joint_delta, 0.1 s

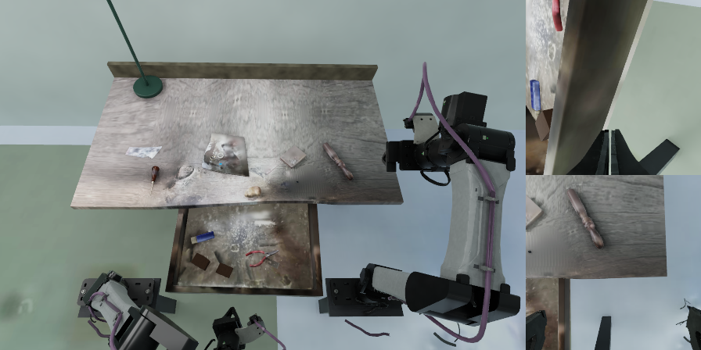R joints -13 75 91 -80 -5 -12, 275 -400 298, 45 -1 -90, 0 -100 1, 90. L joints -119 138 78 -57 -40 -53, -49 34 -53, 73 -1 -69, -66 -26 -70, 1. Camera -80 -41 877, 47 -2 -88, 0 -100 2

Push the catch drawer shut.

L542509494531478500499
